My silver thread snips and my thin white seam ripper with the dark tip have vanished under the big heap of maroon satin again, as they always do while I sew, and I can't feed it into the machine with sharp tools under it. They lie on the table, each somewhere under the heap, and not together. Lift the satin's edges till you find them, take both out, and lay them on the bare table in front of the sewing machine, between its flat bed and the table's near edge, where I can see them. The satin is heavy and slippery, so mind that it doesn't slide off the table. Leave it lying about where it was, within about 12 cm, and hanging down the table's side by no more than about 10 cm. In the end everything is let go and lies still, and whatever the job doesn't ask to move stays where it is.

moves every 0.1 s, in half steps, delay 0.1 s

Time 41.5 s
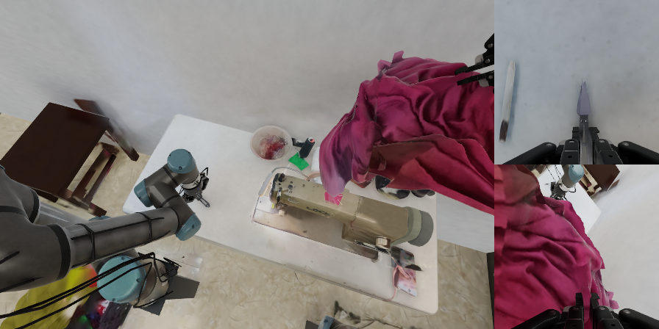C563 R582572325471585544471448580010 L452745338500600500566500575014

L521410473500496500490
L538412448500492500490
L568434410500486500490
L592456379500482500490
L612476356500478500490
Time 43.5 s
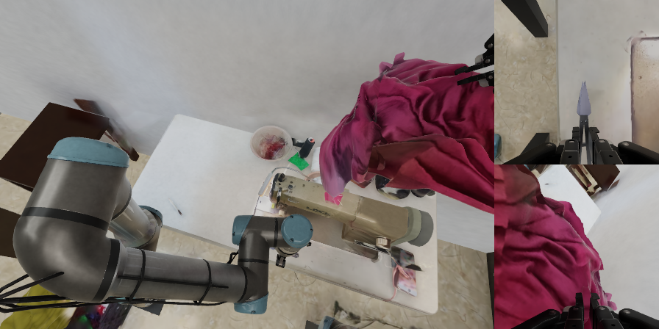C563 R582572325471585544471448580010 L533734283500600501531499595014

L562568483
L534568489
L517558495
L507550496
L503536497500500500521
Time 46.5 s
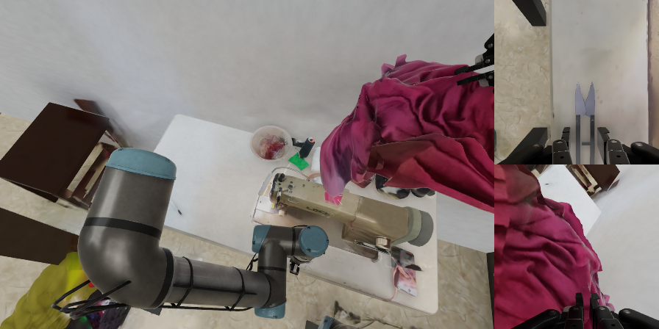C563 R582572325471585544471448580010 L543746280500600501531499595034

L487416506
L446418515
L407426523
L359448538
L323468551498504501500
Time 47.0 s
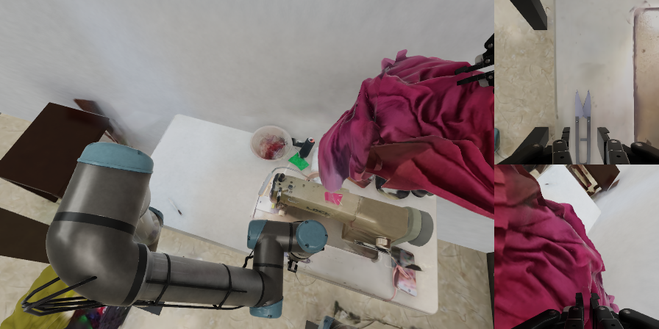C563 R582572325471585544471448580010 L538736281501600501531499595034

L303482565498512501500
L291492575498520501500
L287496583500526500500
L286500587501530502500
L287500591501534502500
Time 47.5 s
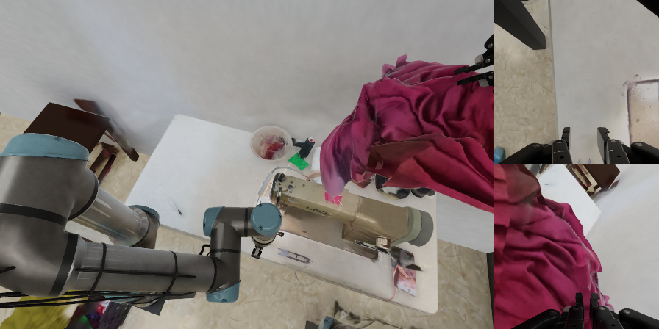C563 R582572325471585544471448580010 L510732292501600500538500593034

L286502594501534502500
L286502594500534500500
L286502594500534500500
L286502594500534500500
L287502591500534500500
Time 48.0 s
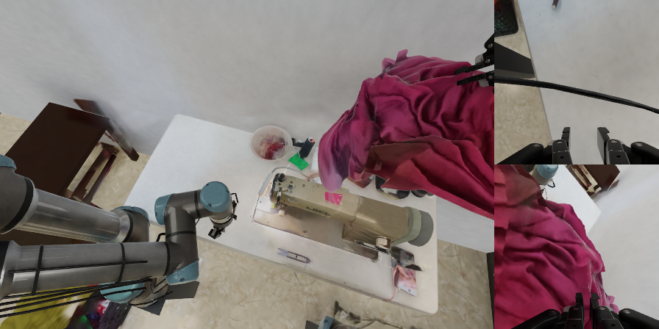C563 R582572325471585544471448580010 L478731306500600500553500585034

L287502591498534501500
L287502591498534501500
L300502583498532501500
L314502576500530500500
L351502559500524500500
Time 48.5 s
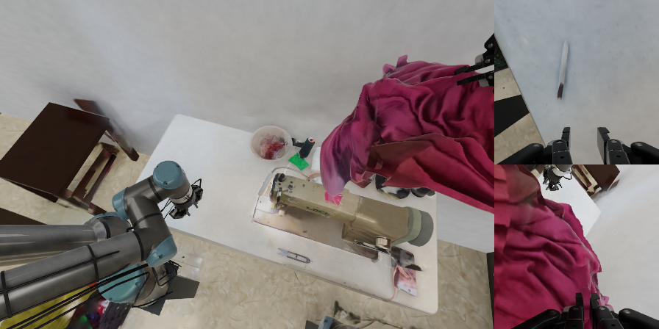C563 R582572325471585544471448580010 L447731321500600500567500574034

L384502544501518502500
L425502528501512502500
L455502516501508502500
L478502509
L489500505
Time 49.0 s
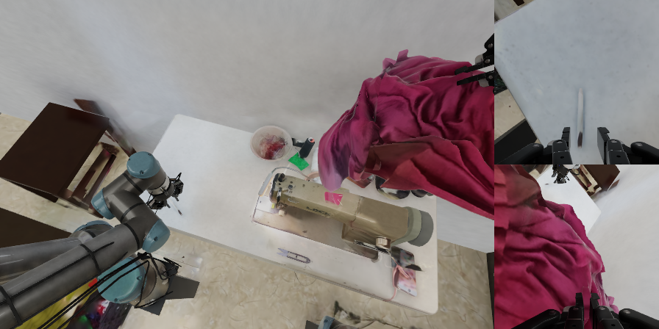C563 R582572325471585544471448580010 L430732327500600500574500567034

L497500503
hold
hold
hold
hold
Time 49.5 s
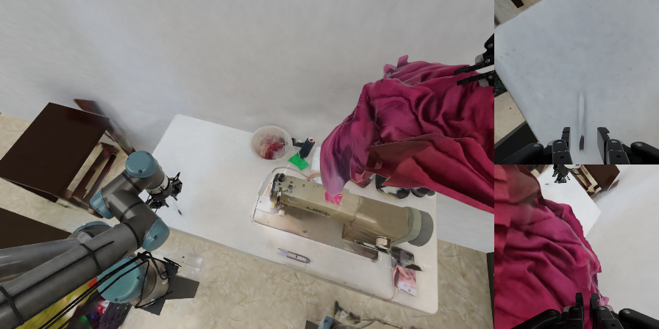C563 R582572325471585544471448580010 L429732328499600500575500567034

hold
hold
hold
hold
hold
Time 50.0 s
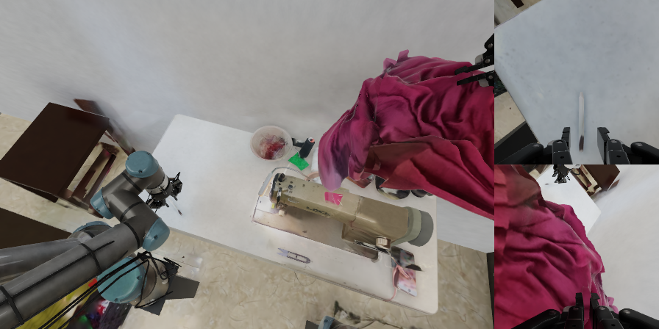C563 R582572325471585544471448580010 L429732328499600500575500567034

hold
hold
hold
hold
hold
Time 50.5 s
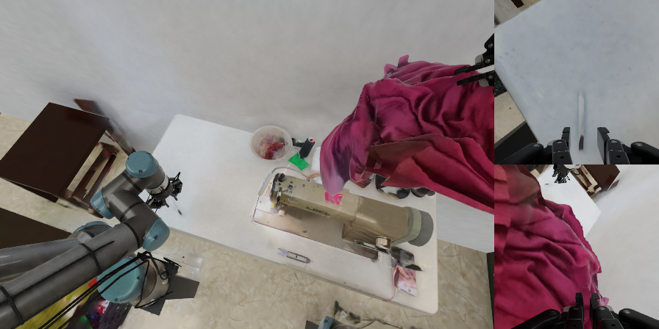C563 R582572325471585544471448580010 L430732328499600500575500567034

hold
hold
hold
hold
hold
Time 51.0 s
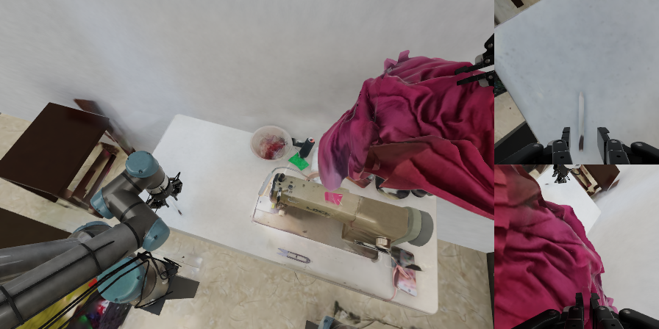C563 R582572325471585544471448580010 L430732328499600500575500567034

hold
hold
hold
hold
hold
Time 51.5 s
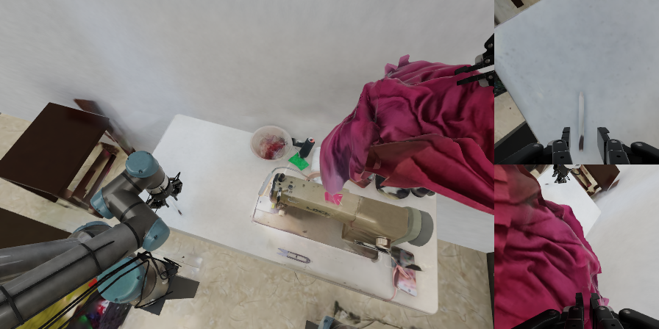C563 R582572325471585544471448580010 L430732328499600500575500567034

hold
hold
hold
hold
hold
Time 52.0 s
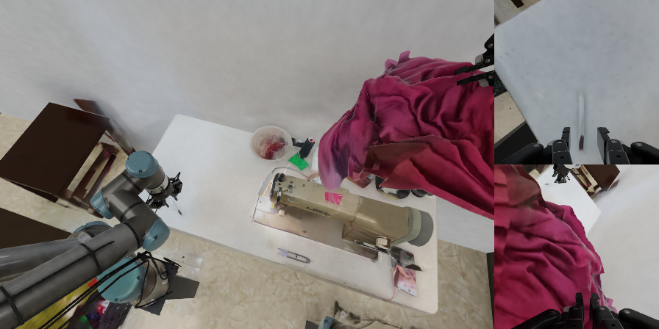C563 R582572325471585544471448580010 L430732328499600500575500567034

hold
hold
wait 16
L500510500
L498520501
L498544501
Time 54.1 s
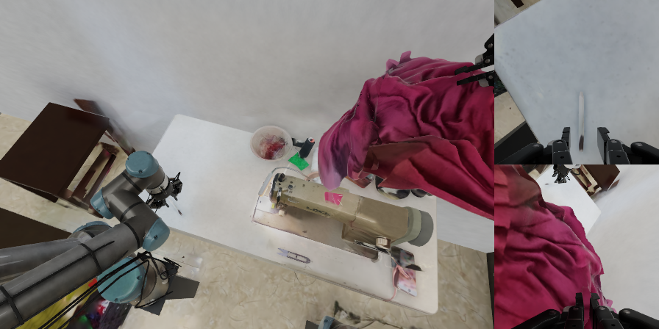C563 R582572325471585544471448580010 L430732328500600500575500567034

L497566499499502498500
L497570499
L497568499
L499558498
L499550498
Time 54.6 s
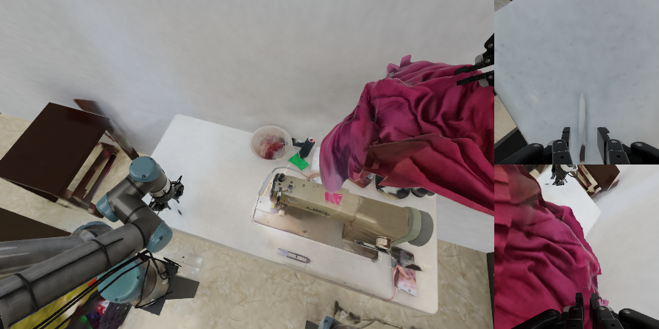C563 R582572325471585544471448580010 L429740328500600500575500566034

L499542498
L499536498
L500526500
L500516500
L500510500
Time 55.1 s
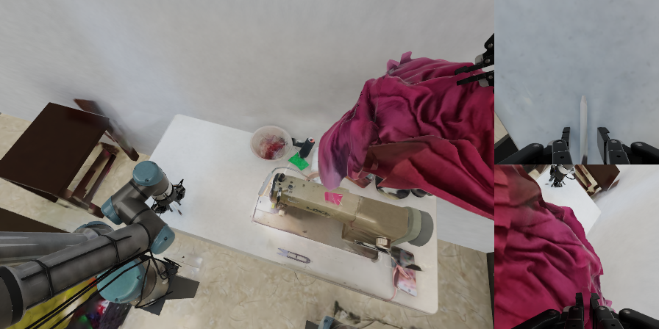C563 R582572325471585544471448580010 L429746328500600500575500566034

L500504500
L500502500500500500467
L500502500500500500467
L499502498500500500467
L499500498
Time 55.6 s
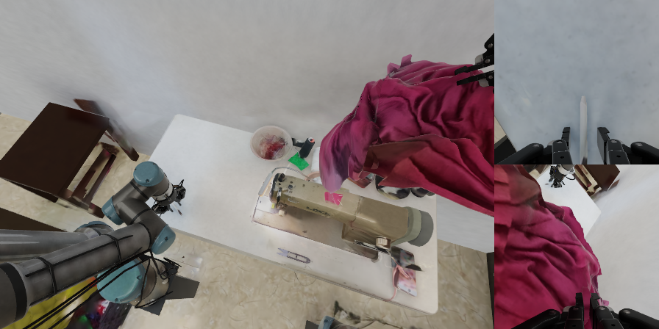C563 R582572325471585544471448580010 L429747328501600500575499566027

L500500500500500500481
L500500500500500500493
L500500500500500500493
L500500500500500500493
hold
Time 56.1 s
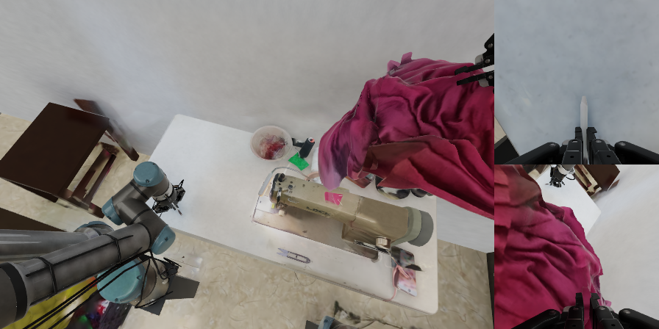C563 R582572325471585544471448580010 L429747328501600500575499566008

hold
hold
hold
hold
hold
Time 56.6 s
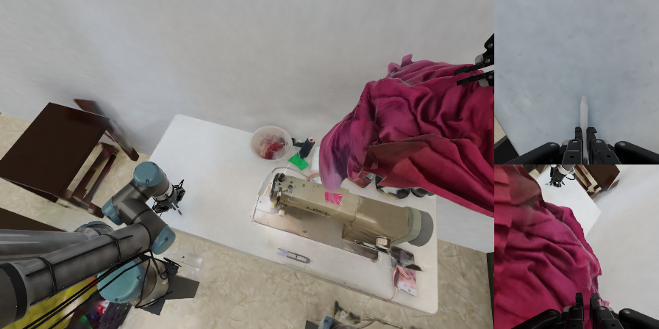C563 R582572325471585544471448580010 L429747328501600500575499566008

hold
hold
hold
hold
hold
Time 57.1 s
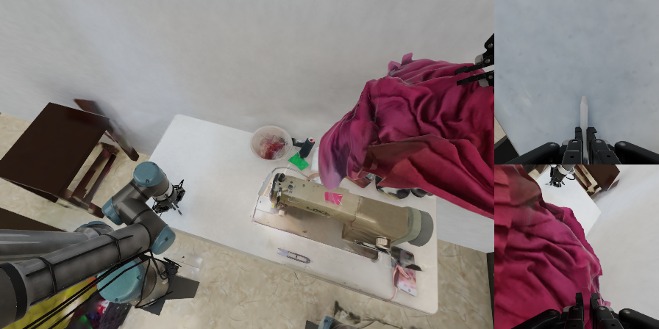C563 R582572325471585544471448580010 L429747328501600500575499566008

hold
hold
hold
hold
hold
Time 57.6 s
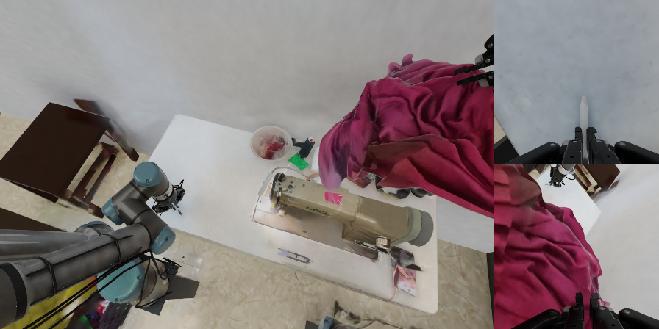C563 R582572325471585544471448580010 L429747328501600500575499566008

hold
hold
hold
hold
hold
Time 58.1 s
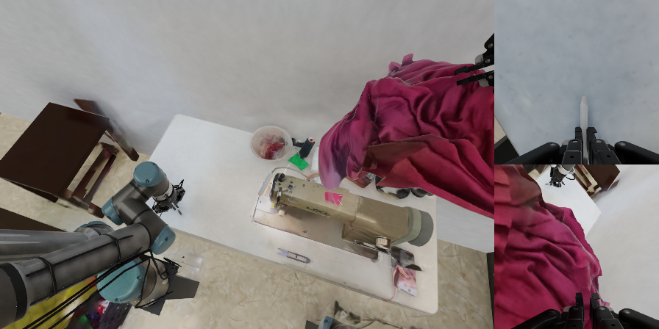C563 R582572325471585544471448580010 L429747328501600500575499566008

hold
hold
hold
hold
hold
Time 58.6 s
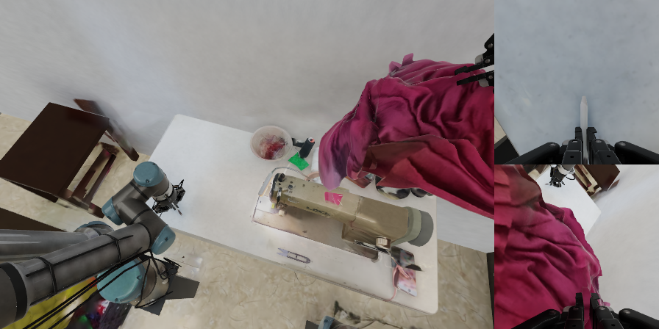C563 R582572325471585544471448580010 L429747328501600500575499566008

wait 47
L500492500
L500484500
L500478500
L501472502
L501476502
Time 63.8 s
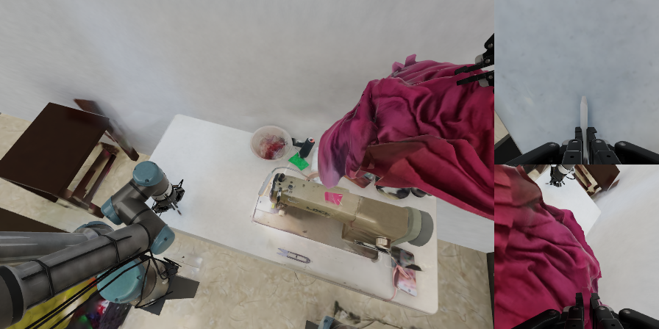C563 R582572325471585544471448580010 L429746327500600500575500566008

L501482502
L501490502
L503494501
L503496503
L503498503
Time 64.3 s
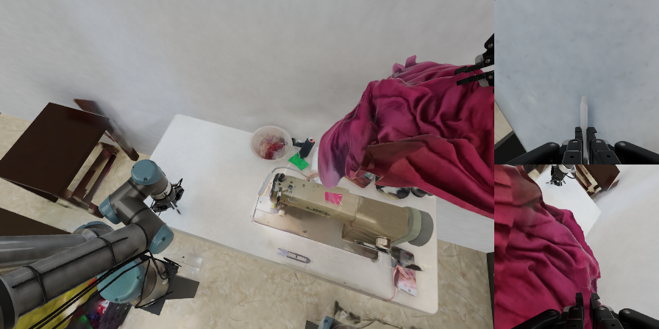C563 R582572325471585544471448580010 L429744327500600500575500566008

hold
hold
hold
hold
hold
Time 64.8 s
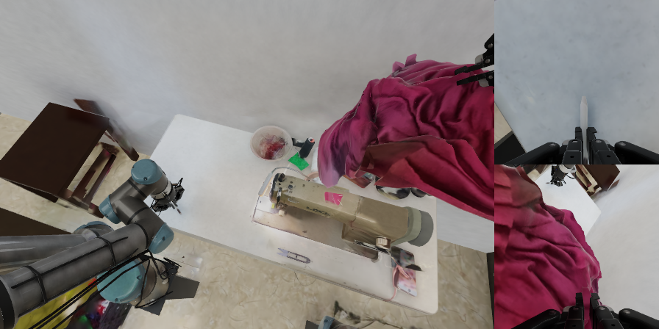C563 R582572325471585544471448580010 L429743328501600500575499566008

hold
hold
hold
hold
hold
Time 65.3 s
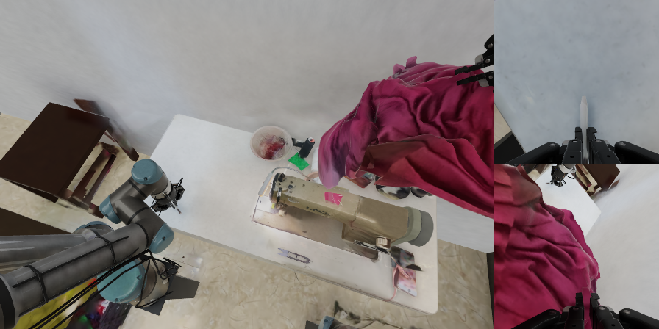C563 R582572325471585544471448580010 L429743328501600500575499566008

hold
hold
hold
hold
hold
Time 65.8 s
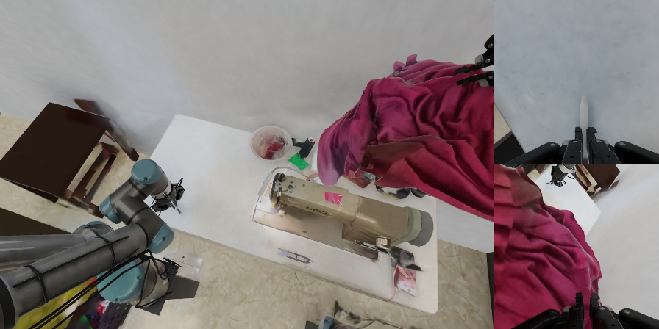C563 R582572325471585544471448580010 L429743328501600500575499566008

hold
hold
hold
hold
hold
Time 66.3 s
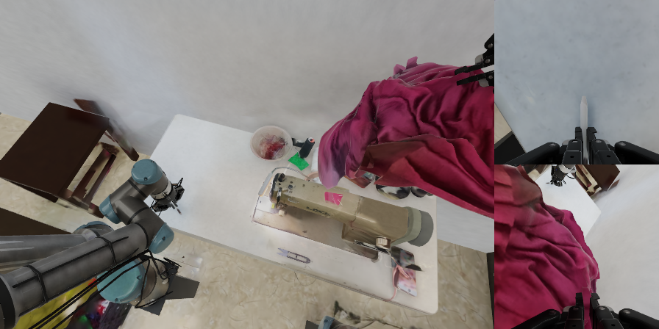C563 R582572325471585544471448580010 L429743328500600500575500566008

hold
hold
hold
hold
hold
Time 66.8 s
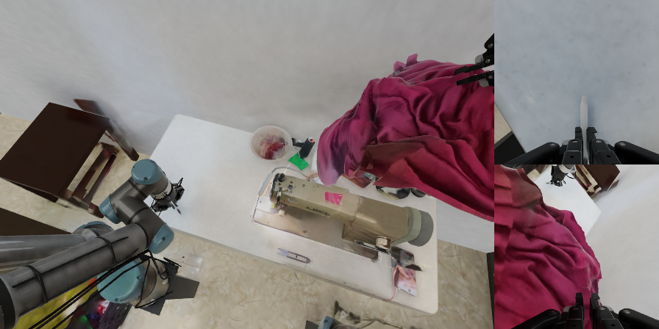C563 R582572325471585544471448580010 L429743328500600500575500566008

hold
hold
hold
hold
hold
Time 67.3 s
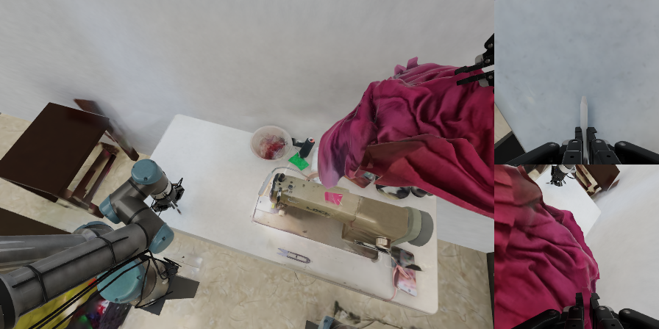C563 R582572325471585544471448580010 L429743328500600500575500566008

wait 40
L511494495
L522488489
L555480475500498500493
L584472461500496500493
L625474443500486500493
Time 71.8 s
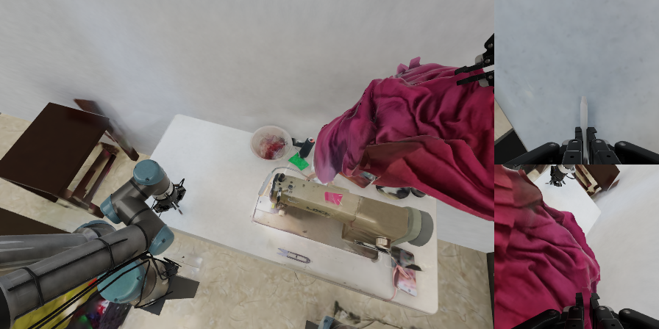C563 R582572325471585544471448580010 L432742326500600500575500566008

L656480429500478500493
L678488418500470500493
L690492410500466500493
L697496405500464500493
L701498404500464500493
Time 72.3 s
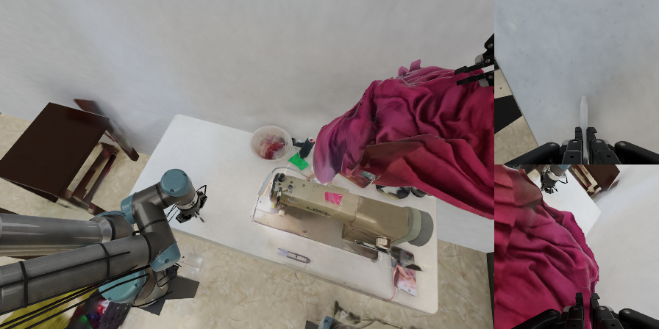C563 R582572325471585544471448580010 L458739315500600500565500576008

L704500401500464500493
L704500401500462500493
L704500401500462500493
L704500401500462500493
L706500402500462500493
